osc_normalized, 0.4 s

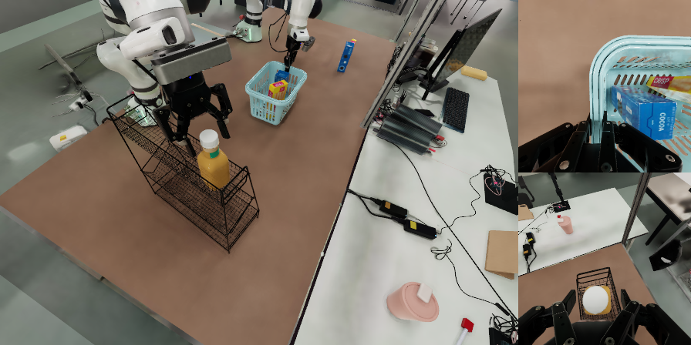R 643 -894 504, 47 -18 -86, -36 -93 0, 76. L 483 16 164, 0 -9 -100, 2 -100 9, 19. Camera 860 -1146 865, -22 54 -81, 88 47 7

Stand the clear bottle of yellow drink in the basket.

[-0.008, 0.002, 0.015, 0.000, 0.003, -0.003, 0.51, 0.000, 0.000, 0.000, 0.000, 0.000, 0.000, 1.00]
